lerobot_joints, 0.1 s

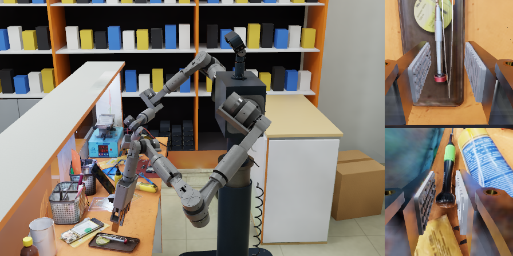R joints -46 79 41 -87 8 125 139, 507 -410 22, 24 -74 -63, -97 -14 -21, 18. L joints 49 59 -58 -107 -54 93 -39, 505 383 70, 24 -10 -97, -36 -93 1, 32. Torso joints 77. Base. Camera 372 1738 929, -9 -93 -34, -99 10 0
{"right_j1.pos": -46.3, "right_j2.pos": 79.2, "right_j3.pos": 40.7, "right_j4.pos": -86.6, "right_j5.pos": 8.0, "right_j6.pos": 125.2, "right_j7.pos": 139.3, "right_grip.pos": 22, "left_j1.pos": 49.2, "left_j2.pos": 58.8, "left_j3.pos": -57.7, "left_j4.pos": -107.2, "left_j5.pos": -53.8, "left_j6.pos": 93.2, "left_j7.pos": -38.9, "left_grip.pos": 40, "t1.pos": 77.0, "forward.pos": 0.0, "left.pos": 0.0, "turn_left.pos": 0.0}

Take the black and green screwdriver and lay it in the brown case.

{"right_j1.pos": -46.3, "right_j2.pos": 79.2, "right_j3.pos": 40.7, "right_j4.pos": -86.5, "right_j5.pos": 8.0, "right_j6.pos": 125.2, "right_j7.pos": 139.4, "right_grip.pos": 11, "left_j1.pos": 49.2, "left_j2.pos": 58.8, "left_j3.pos": -57.7, "left_j4.pos": -107.2, "left_j5.pos": -53.8, "left_j6.pos": 93.2, "left_j7.pos": -38.9, "left_grip.pos": 42, "t1.pos": 77.0, "forward.pos": 0.0, "left.pos": 0.0, "turn_left.pos": 0.0}
